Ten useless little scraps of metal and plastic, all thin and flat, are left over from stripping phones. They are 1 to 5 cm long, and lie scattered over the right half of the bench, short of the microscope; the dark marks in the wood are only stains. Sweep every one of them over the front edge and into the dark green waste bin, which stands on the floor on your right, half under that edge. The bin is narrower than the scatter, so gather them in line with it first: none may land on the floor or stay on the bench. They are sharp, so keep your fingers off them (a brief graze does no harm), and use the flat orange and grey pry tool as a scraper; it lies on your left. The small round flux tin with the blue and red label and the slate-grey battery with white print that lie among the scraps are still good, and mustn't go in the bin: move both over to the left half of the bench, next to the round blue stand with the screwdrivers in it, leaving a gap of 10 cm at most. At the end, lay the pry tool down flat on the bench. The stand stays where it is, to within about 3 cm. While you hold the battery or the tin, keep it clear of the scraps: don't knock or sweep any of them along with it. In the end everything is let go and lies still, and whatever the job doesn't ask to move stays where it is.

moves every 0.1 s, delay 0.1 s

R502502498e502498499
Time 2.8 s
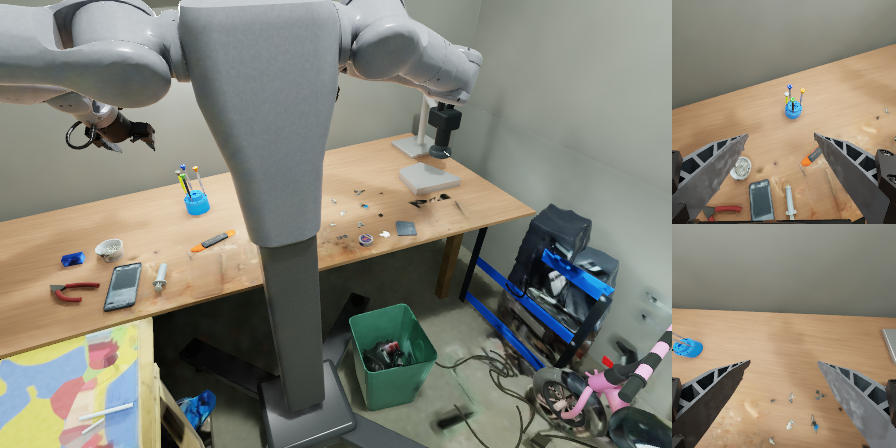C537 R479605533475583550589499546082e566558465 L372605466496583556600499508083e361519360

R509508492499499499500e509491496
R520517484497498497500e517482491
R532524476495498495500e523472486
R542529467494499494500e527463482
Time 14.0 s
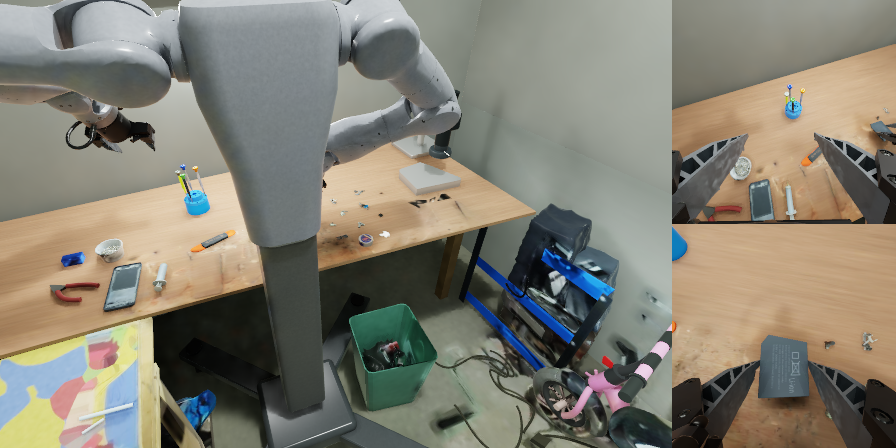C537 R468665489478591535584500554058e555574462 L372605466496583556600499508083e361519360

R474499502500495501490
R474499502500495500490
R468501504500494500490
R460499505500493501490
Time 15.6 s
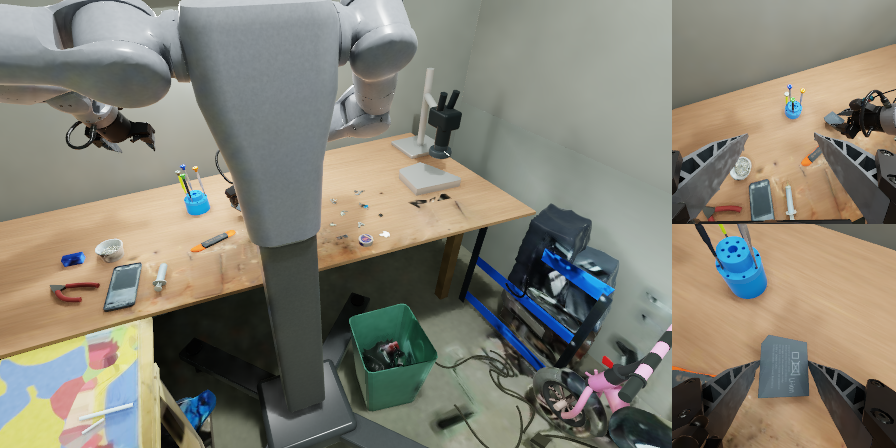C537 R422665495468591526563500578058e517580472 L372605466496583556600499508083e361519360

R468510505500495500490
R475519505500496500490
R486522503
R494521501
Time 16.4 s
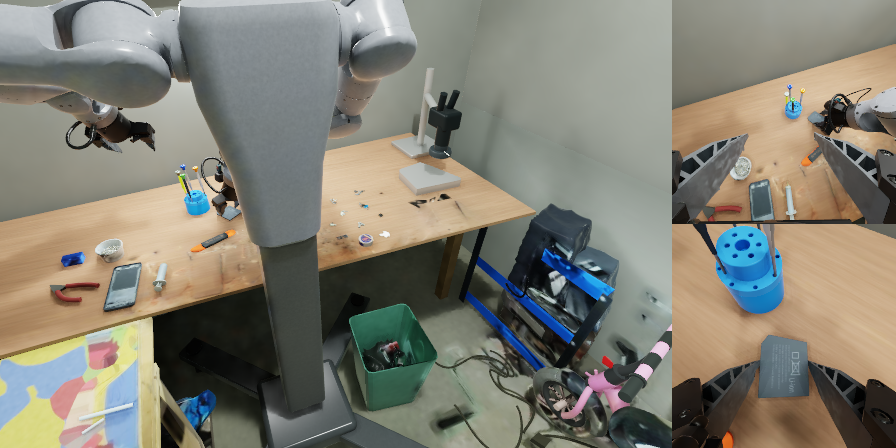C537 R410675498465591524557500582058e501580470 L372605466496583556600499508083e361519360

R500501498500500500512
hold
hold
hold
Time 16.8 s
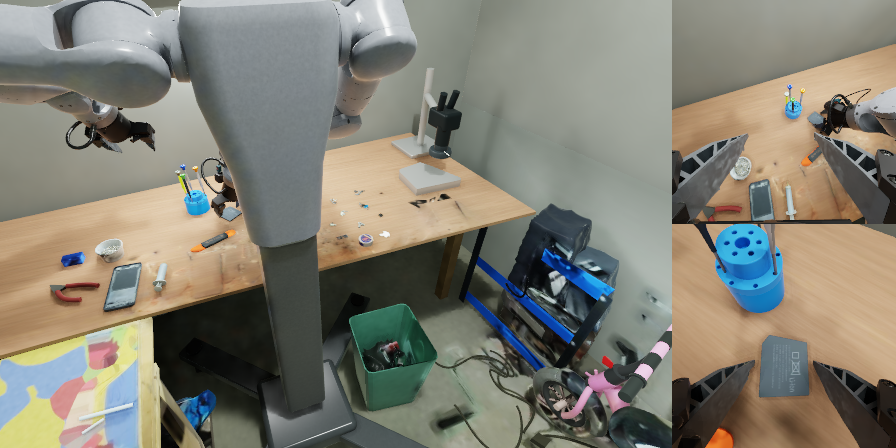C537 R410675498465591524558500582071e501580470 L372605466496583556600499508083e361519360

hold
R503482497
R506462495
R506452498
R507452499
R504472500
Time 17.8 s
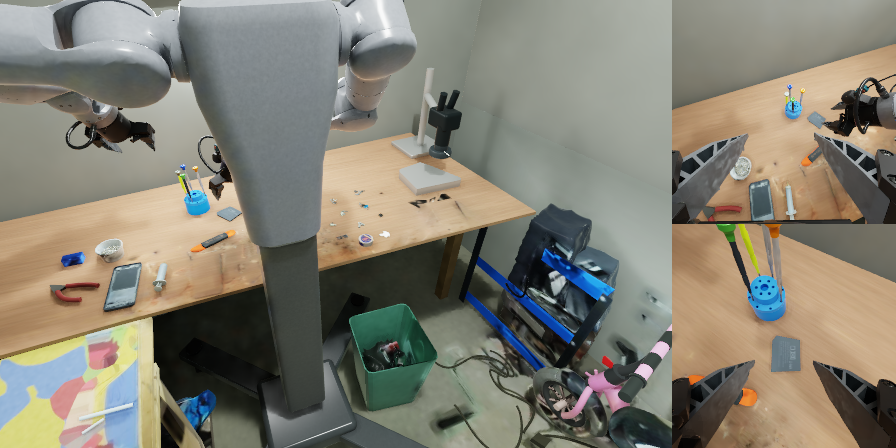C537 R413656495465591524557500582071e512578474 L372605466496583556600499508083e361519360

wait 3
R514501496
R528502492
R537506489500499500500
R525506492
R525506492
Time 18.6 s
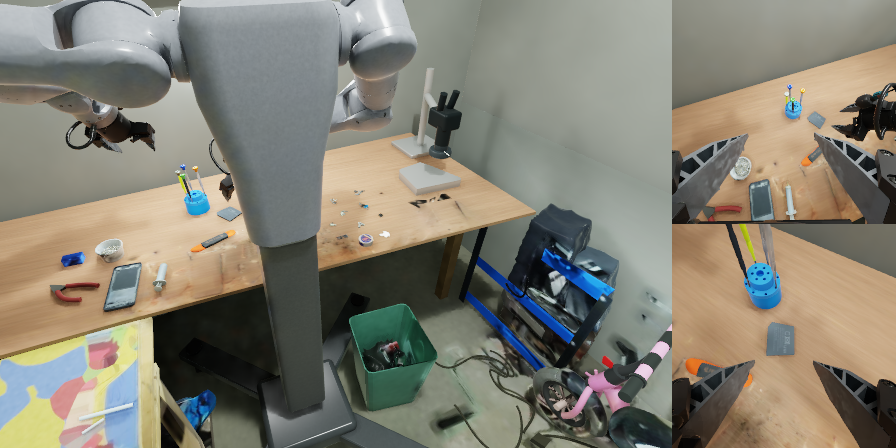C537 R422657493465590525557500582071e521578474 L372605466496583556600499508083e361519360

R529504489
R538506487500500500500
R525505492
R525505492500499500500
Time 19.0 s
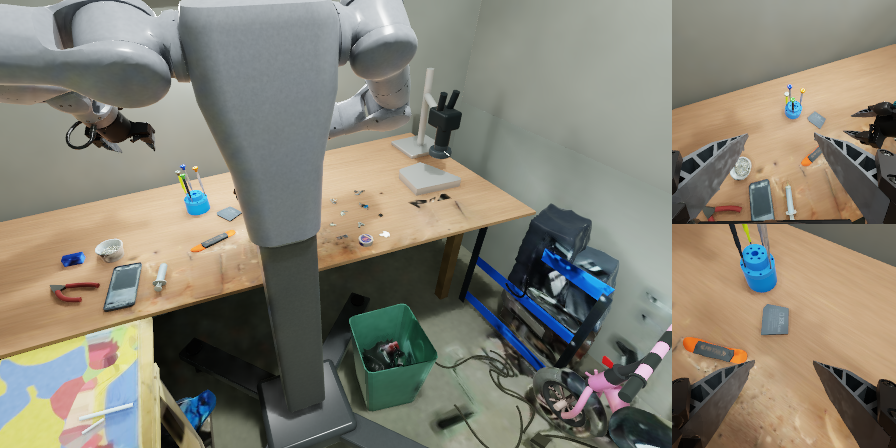C537 R433658489464590525557500582071e532577473 L372605466496583556600499508083e361519360

R529504489
R538507486
R524505491
R524504491500499500500
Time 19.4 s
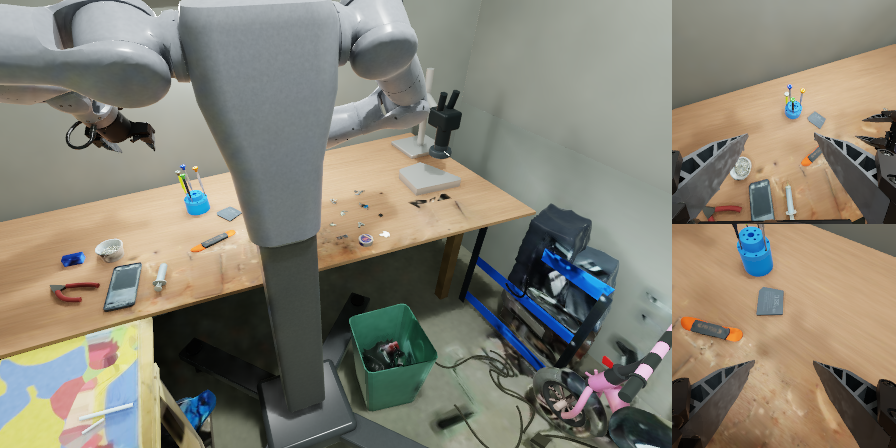C537 R444659486463590525556500583071e542574472 L372605466496583556600499508083e361519360

R529503489
R539507486
R525505491
R525505491500500500500
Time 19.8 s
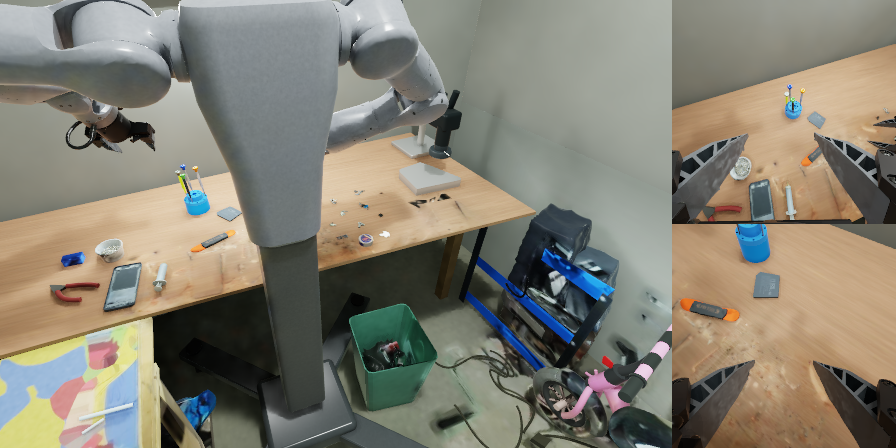C537 R454660482462589525555499584071e551570469 L372605466496583556600499508083e361519360

R529503489
R539506486499499500500
R525504491
R526505491500500499495
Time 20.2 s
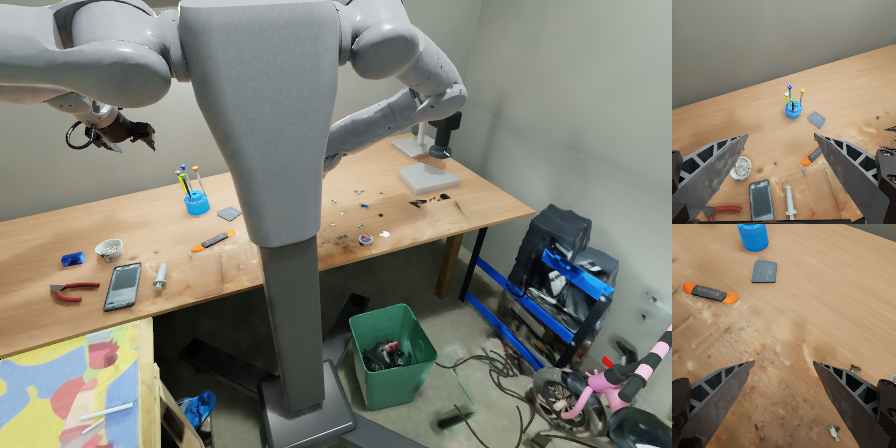C537 R465660479461588525554500584071e560566466 L372605466496583556600499508083e361519360

R529504488500499500495
R538506485
R525504492
R525504491500500500500
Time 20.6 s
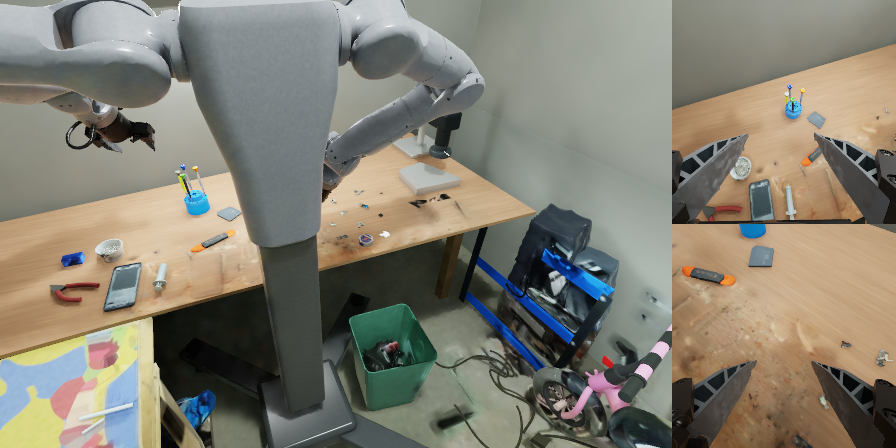C537 R476661475461588525553500585067e567560463 L372605466496583556600499508083e361519360

R529503488
R540506485
R525504490
R525504490500499499500
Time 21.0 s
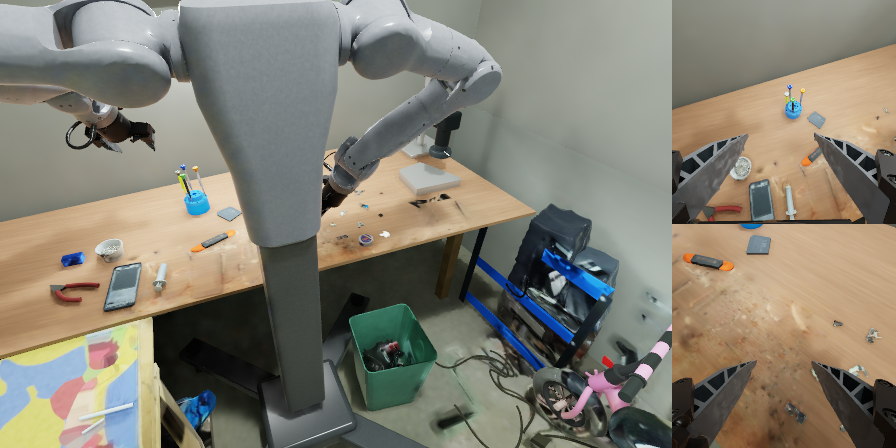C537 R487662472460588526553500585067e573555459 L372605466496583556600499508083e361519360

R529503488
R539506486499500500500
R525504491
R527505491
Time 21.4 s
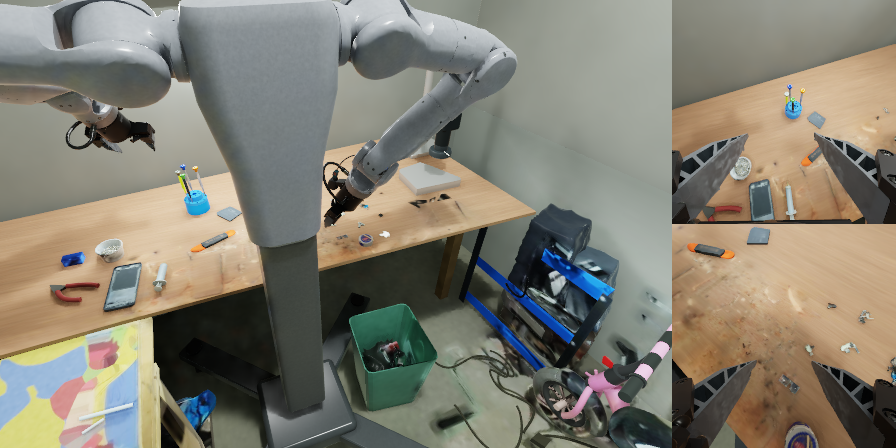C537 R497663468458587526552500585067e577549455 L372605466496583556600499508083e361519360

R530504488500499500500
R538506486
R526504490
R521503492500499499500
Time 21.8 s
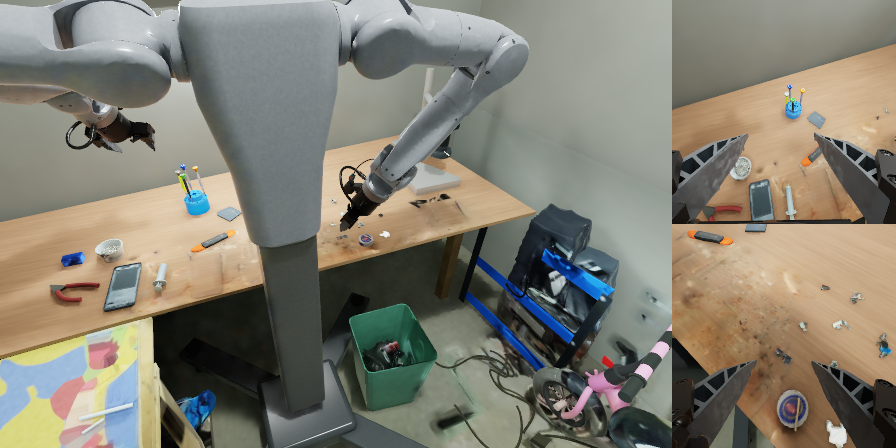C537 R508664465458587526552500586067e580544453 L372605466496583556600499508083e361519360

R518502492
R521504492
R516503493
R513503494
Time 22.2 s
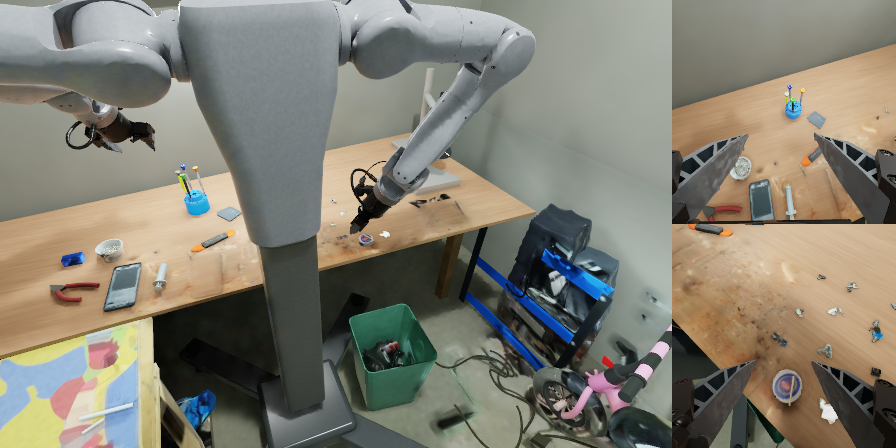C537 R514665463458587526551499586067e581542451 L372605466496583556600499508083e361519360

R510502495
R509502495
R508502496499500501500
R507502495
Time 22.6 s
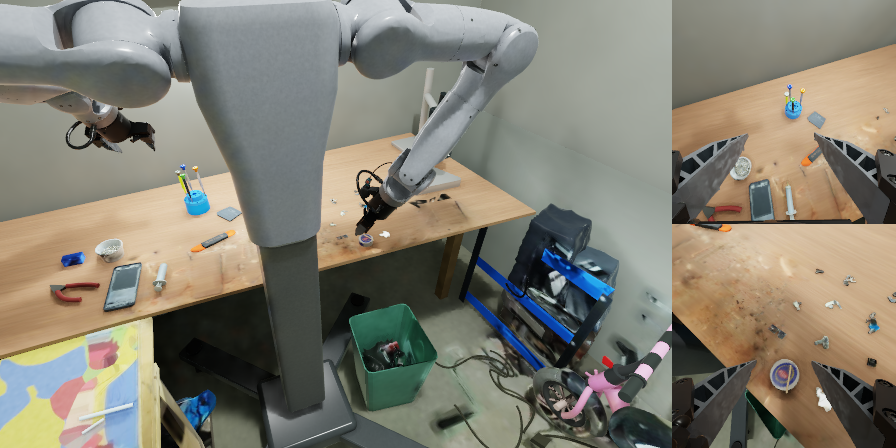C537 R517665462457587526551499586067e582540450 L372605466496583556600499508083e361519360

R508502496
R507501496
R506501496
R503501497
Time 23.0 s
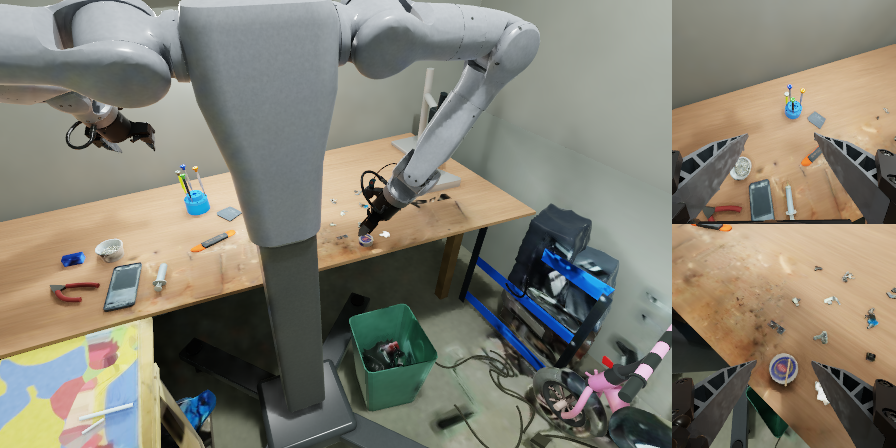C537 R520665461457586526551500586067e582540450 L372605466496583556600499508083e361519360

R502501497
R502501498
R501501498
R501501498
R501501498
R501501498
R501501498
R501501498
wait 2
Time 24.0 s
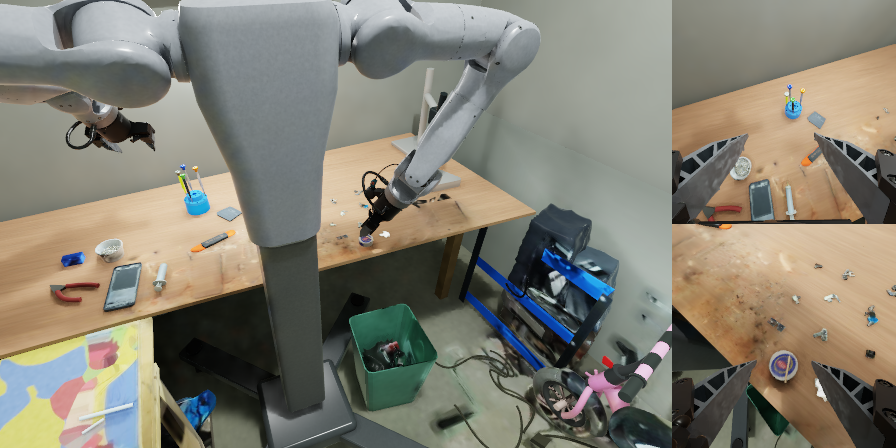C537 R520666461457587525551500586067e582540450 L372605466496583556600499508083e361519360

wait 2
R498509499
R497518499
R497519499
R498517499
R499512500
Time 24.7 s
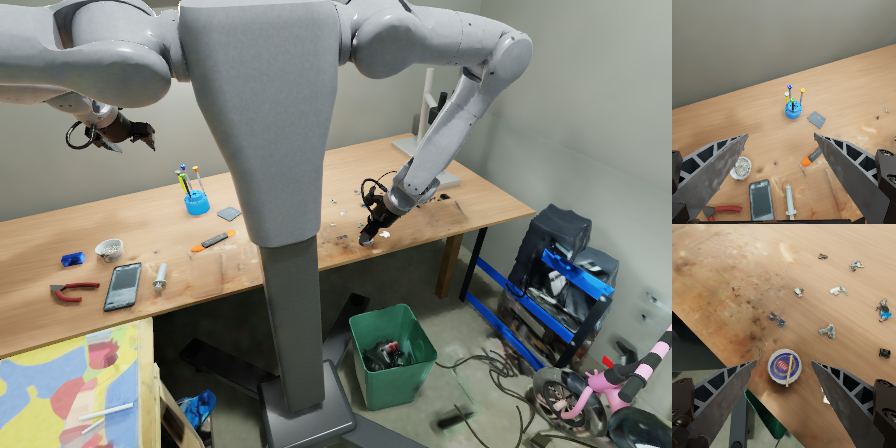C537 R520672461457587525551500586067e581545451 L372605466496583556600499508083e361519360

R499508500
R500504500501500500460
R500501500501500500460
R500500499500500500460
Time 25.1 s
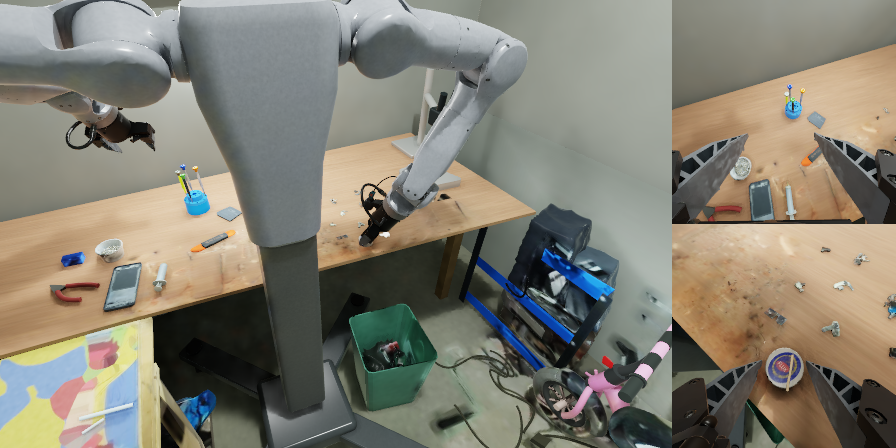C537 R520674461457586526551500586048e579548452 L372605466496583556600499508083e361519360

R500500500500500500460
R500500500500500500460
R500500500500500500460
R500477500
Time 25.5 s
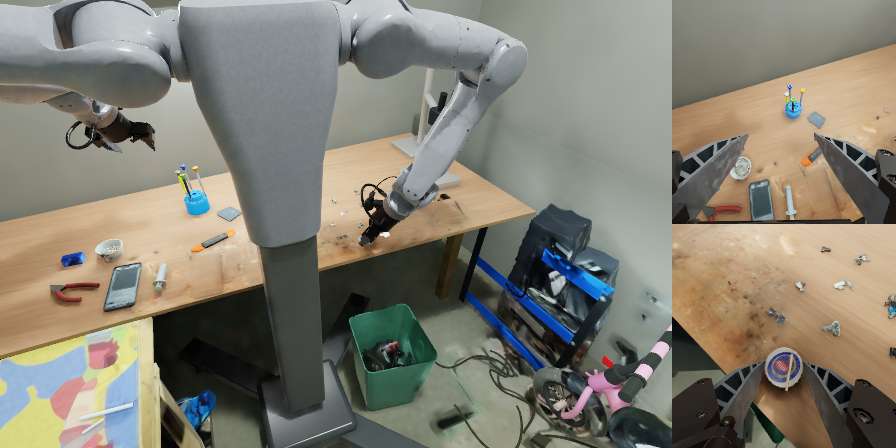C537 R520674461457586526551500586044e580546452 L372605466496583556600499508083e361519360

R500455500
R502467504
R503488506
R500498503
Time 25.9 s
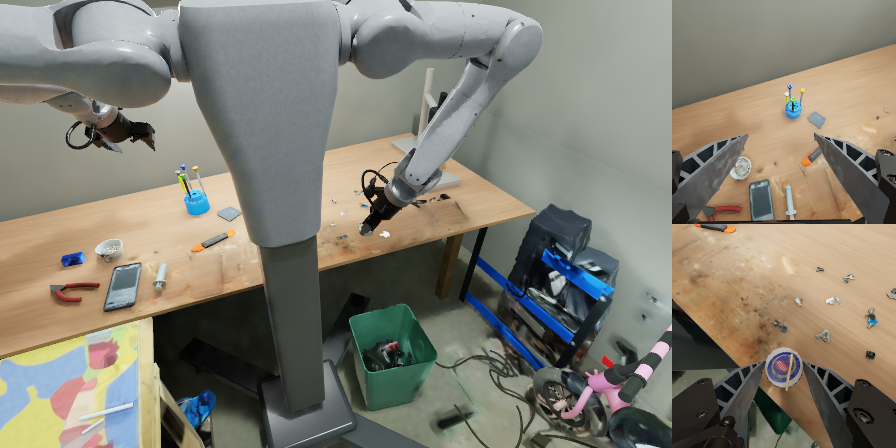C537 R520664460457587525551500586044e583538449 L372605466496583556600499508083e361519360

R499499503
R499499503
R499499503
R499499503
R499499503
hold
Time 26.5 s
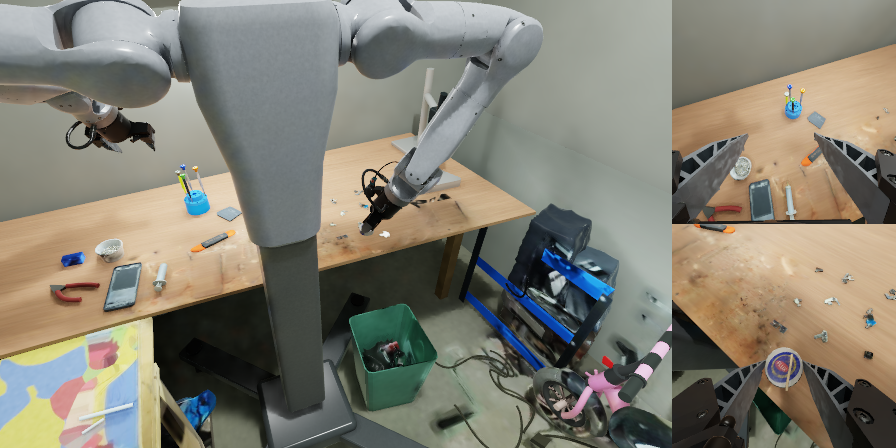C537 R520663460457587525551500586044e583538449 L372605466496583556600499508083e361519360

hold
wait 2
R485500502
R470500504500499500490
R459498505
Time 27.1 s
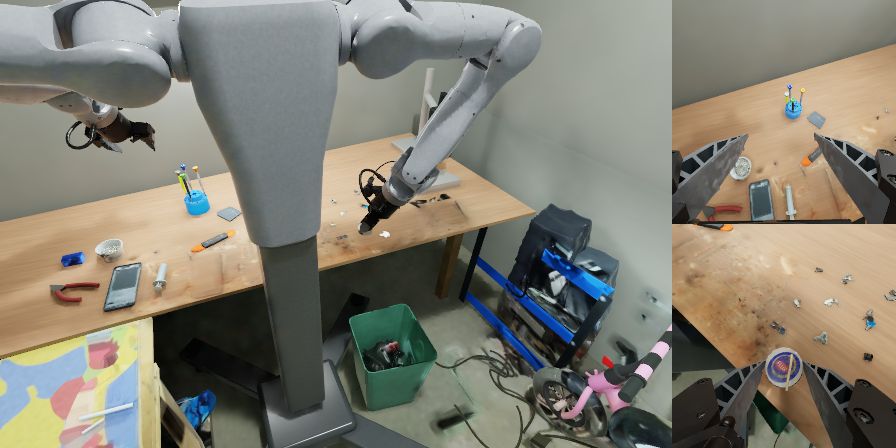C537 R517664461458587526551499586044e582539450 L372605466496583556600499508083e361519360

R474499504
R474499503
R469500504500499500490
R458498505
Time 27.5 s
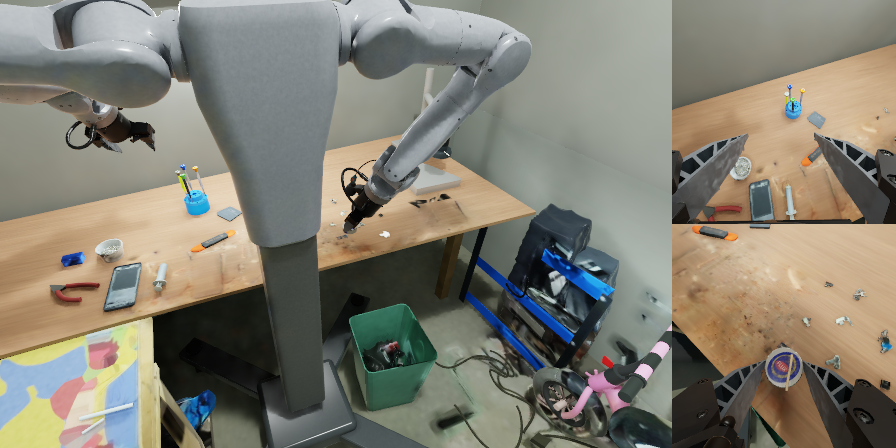C537 R506664463458587525550499587044e580545452 L372605466496583556600499508083e361519360

R473499504
R473499503
R469501504500499500490
R459499505
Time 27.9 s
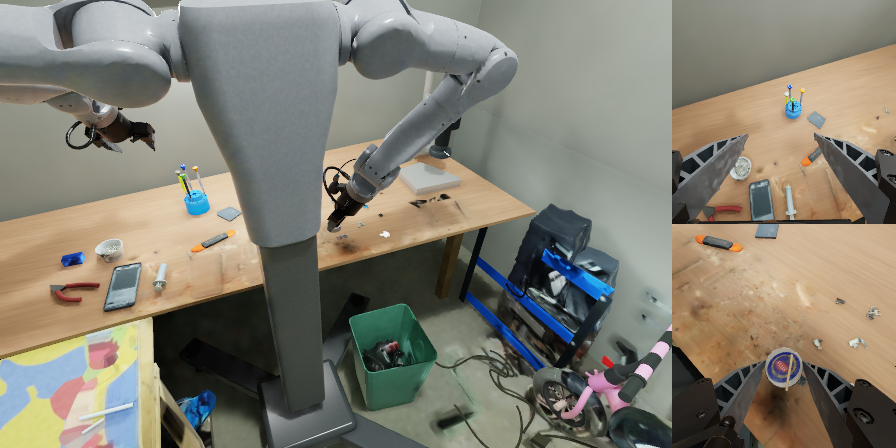C537 R494664464458587525549499587044e576551455 L372605466496583556600499508083e361519360

R473499503
R473499503
R469501505500499500490
R460498506
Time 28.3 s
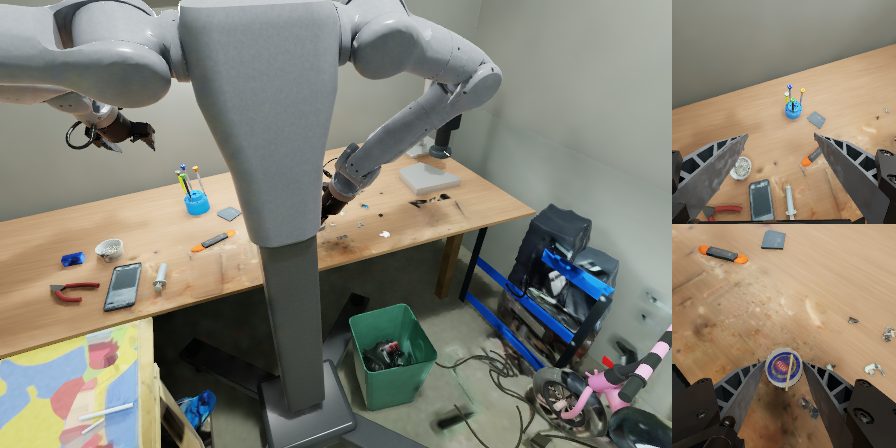C537 R483664466457587524548499588044e571558458 L372605466496583556600499508083e361519360

R474499504
R474499503
R470501504500499499490
R460499505
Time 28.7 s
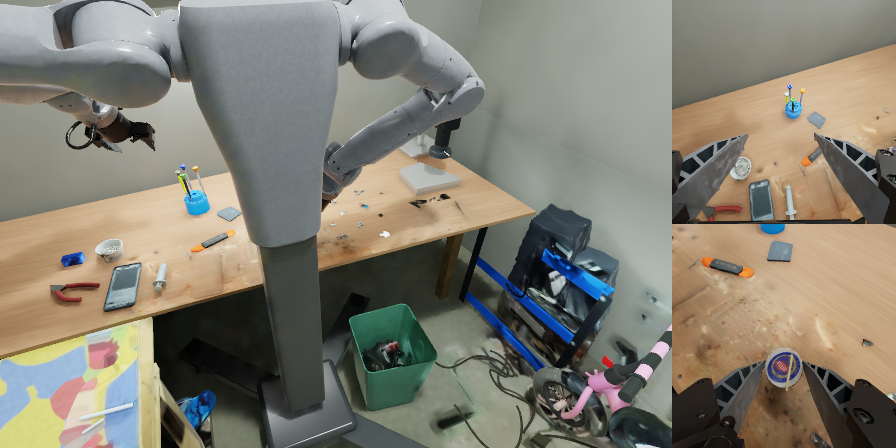C537 R471664468457587524548499588044e565565461 L372605466496583556600499508083e361519360

R473499504
R473499503
R469501504500499500490
R460498505
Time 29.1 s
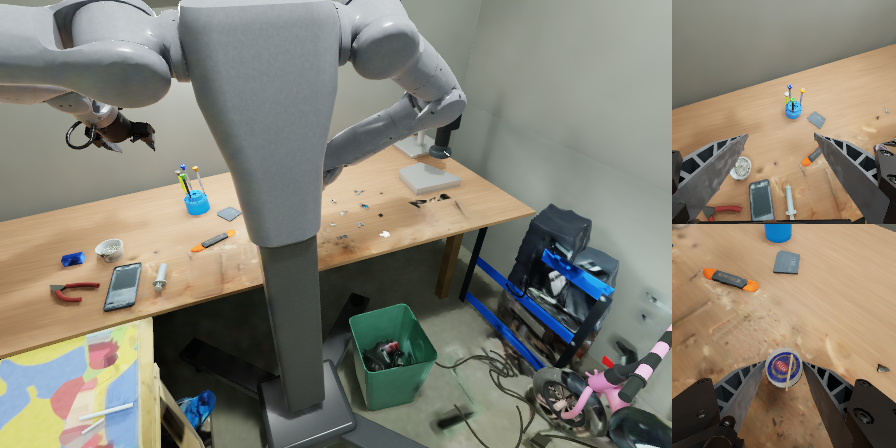C537 R460664469457587523547499588044e557571464 L372605466496583556600499508083e361519360

R474498504
R474499503
R469501504
R460498505500499501490
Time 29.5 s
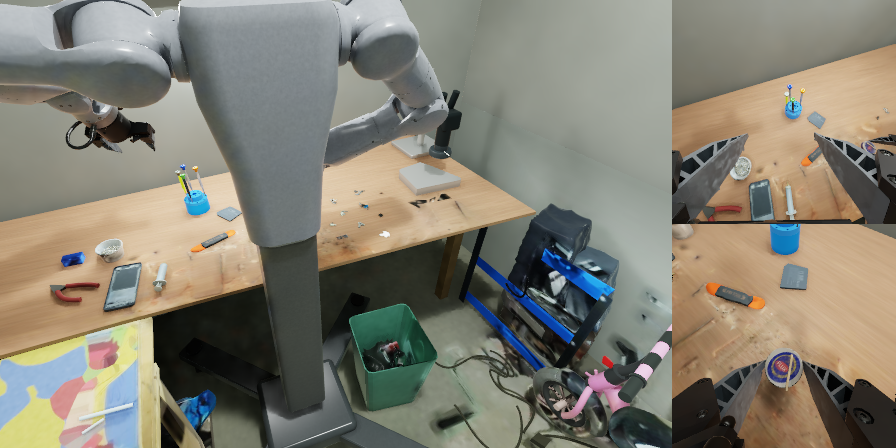C537 R449664471457587523546499589044e548576466 L372605466496583556600499508083e361519360

R473498503
R474499504
R469501505500499500490
R461498505
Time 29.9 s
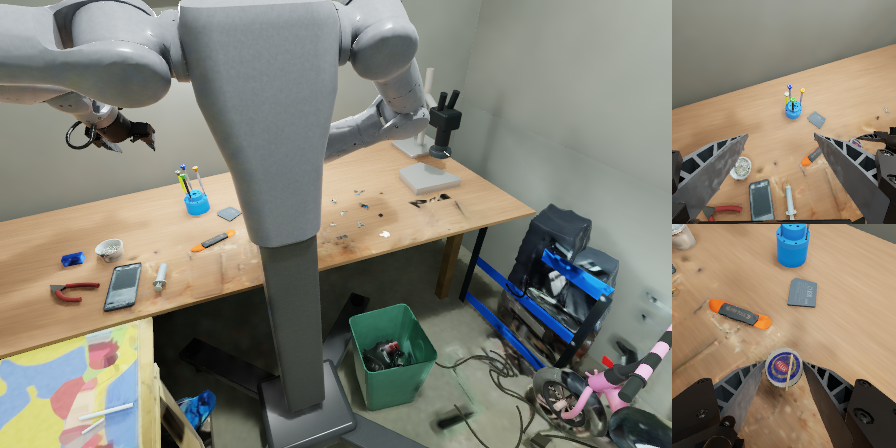C537 R437664473456587523545500589044e539580468 L372605466496583556600499508083e361519360

R474498502
R474499502
R469501505500499500490
R461498506
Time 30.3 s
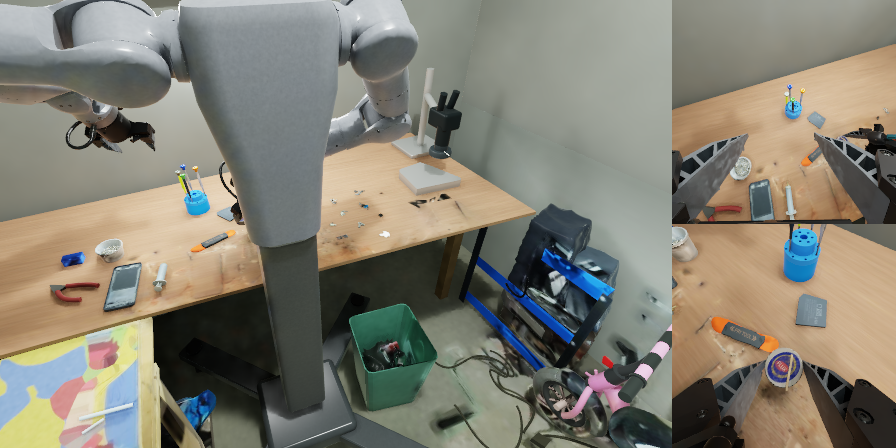C537 R426664474456587522544500590044e529582468 L372605466496583556600499508083e361519360

R474498503
R474498502
R469501503500499500490
R461498504
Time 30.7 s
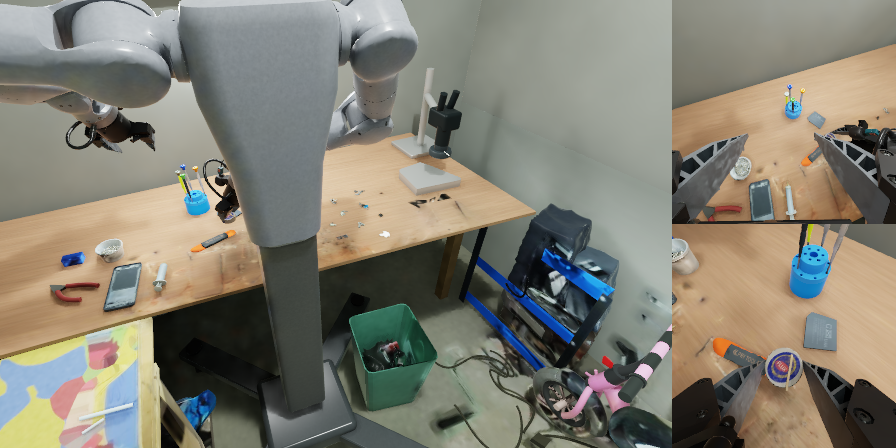C537 R414664476456587522544500590044e518583469 L372605466496583556600499508083e361519360

R474498502
R474499502
R469502504500499500490
R463499504
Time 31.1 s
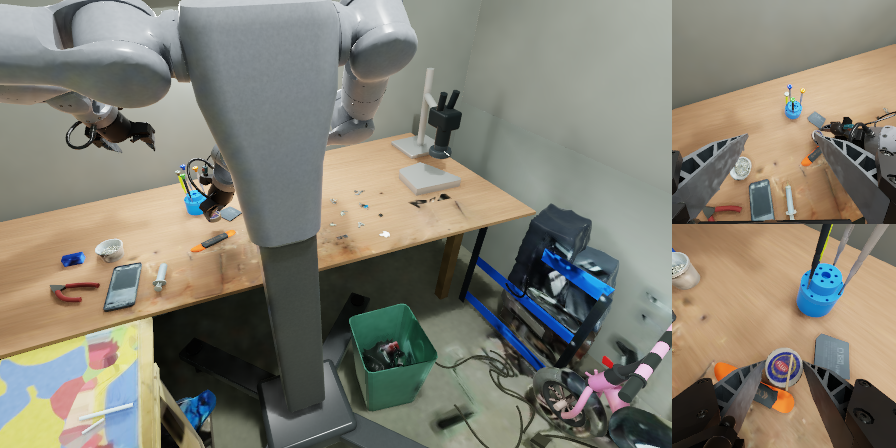C537 R403664478455587521543500590044e507583468 L372605466496583556600499508083e361519360

R470509504
R477520502
R488524501
R493521499
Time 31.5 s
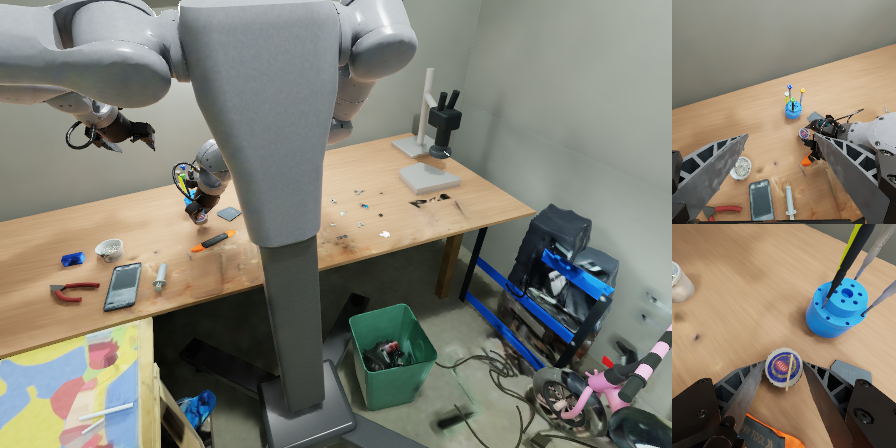C537 R392669480454586521542500591044e494582465 L372605466496583556600499508083e361519360

R498515498
R500508497
R500503498500499500515
R500502498500499500515
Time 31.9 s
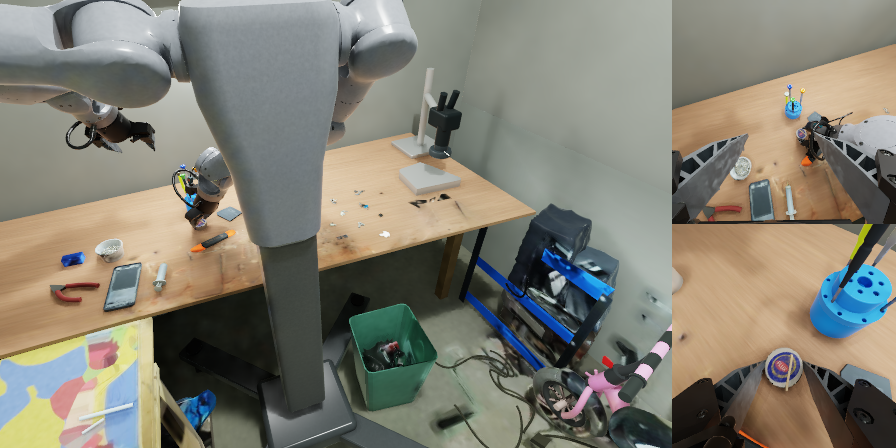C537 R391674480455586521542500591044e490582462 L372605466496583556600499508083e361519360

R500502499500499500512
hold
hold
hold
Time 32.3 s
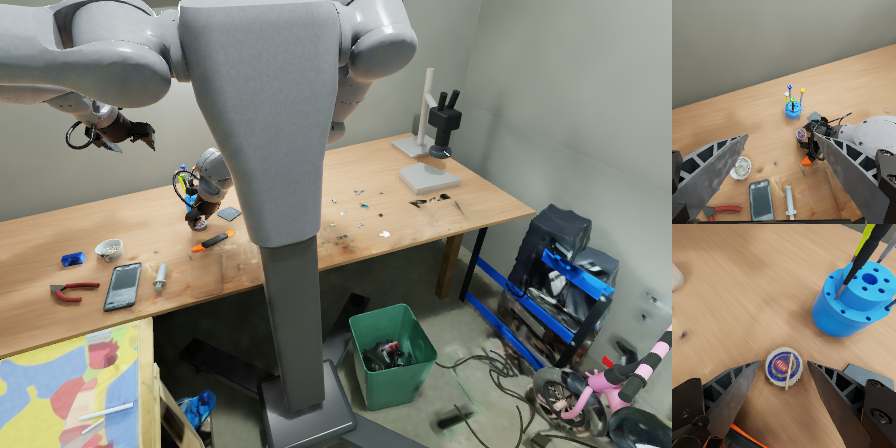C537 R391674480454587521541500591057e491582463 L372605466496583556600499508083e361519360

hold
R502488499
R504476498
R505470499
R506470500
R504482500
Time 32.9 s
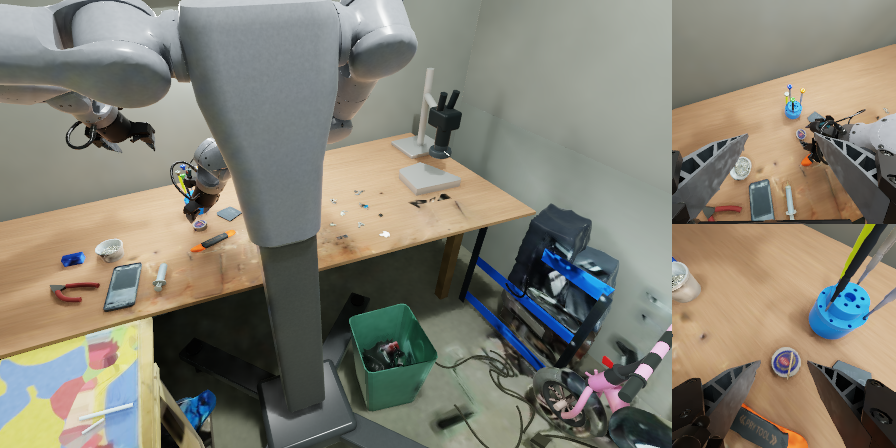C537 R393665478455587521541500591057e495581466 L372605466496583556600499508083e361519360

R501494501
R502501501
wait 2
R508499499493504501500
R516498498486507503500
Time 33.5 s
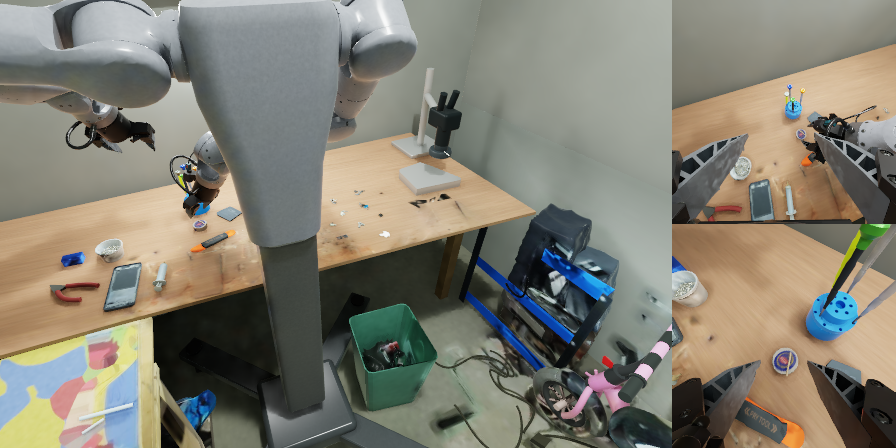C537 R393662478454587519542502591057e498581467 L372605466496583556600499508083e361519360

R520498500484509505495
R522499500484509505495
R521499499484508504495
R521499500485508504500
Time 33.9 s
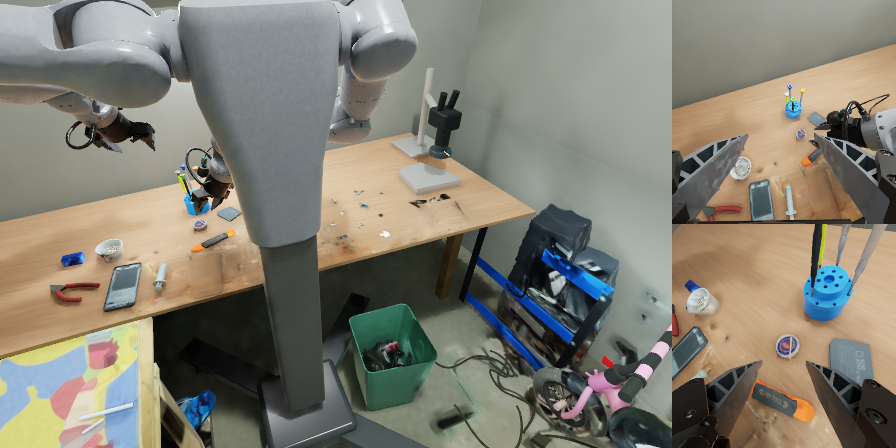C537 R400660477450586505551525582053e508583468 L372605466496583556600499508083e361519360

R521498500485509504495
R521498499484509504500
R521498499484508505495
R521499500484508504500
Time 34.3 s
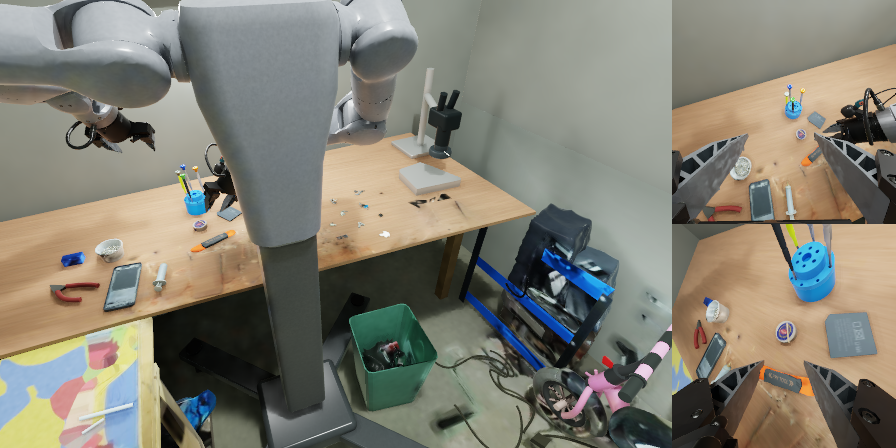C537 R407659476443582491557547567047e518584468 L372605466496583556600499508083e361519360

R522500500484509504495
R520498499485509504500
R520499499486508503495
R517499499488506503500
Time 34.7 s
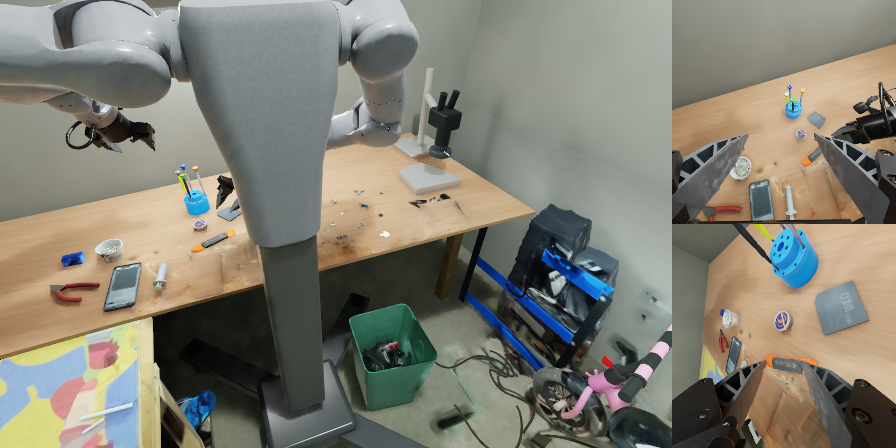C537 R415657475436575480561564547042e527584466 L372605466496583556600499508083e361519360

R514500500490505503500
R509501500495503501500
R507501500496502501500
R506499499495502502500
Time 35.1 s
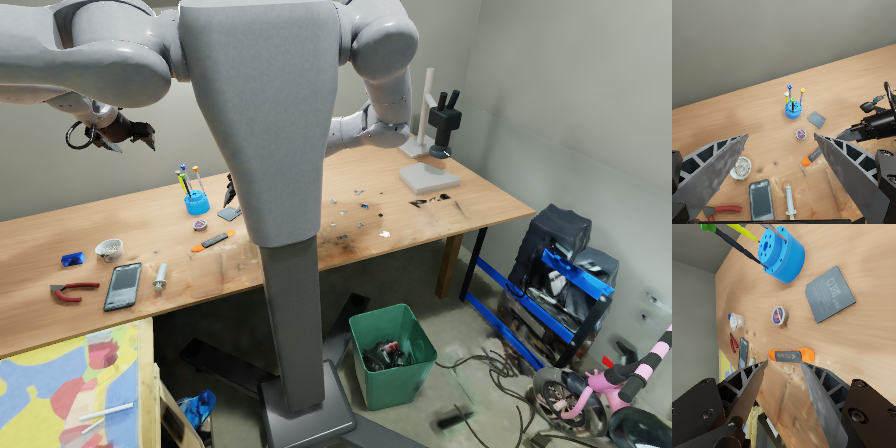C537 R419657475433570475560571536040e532584465 L372605466496583556600499508083e361519360

R508501500495503501500
R507501500495503501500
R506500499495503501500
R507500500495503501500
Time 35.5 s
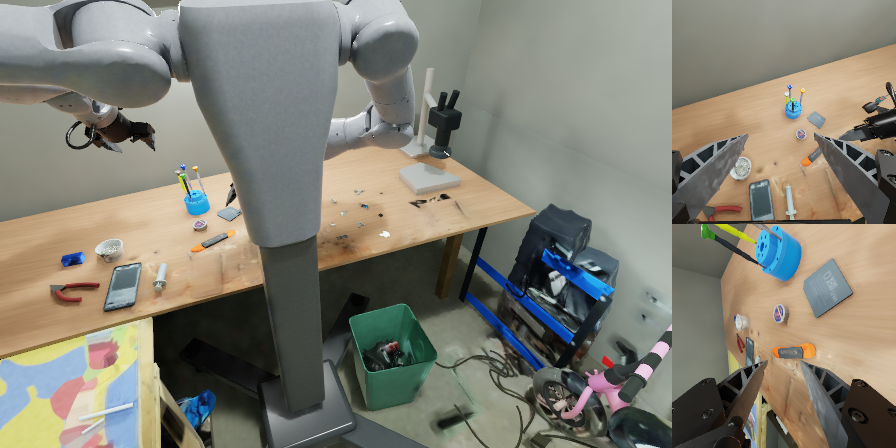C537 R421656475430566473560575528040e534584464 L372605466496583556600499508083e361519360

R506500500496502501500e504496503
R504501500e502496504
R502502501
hold
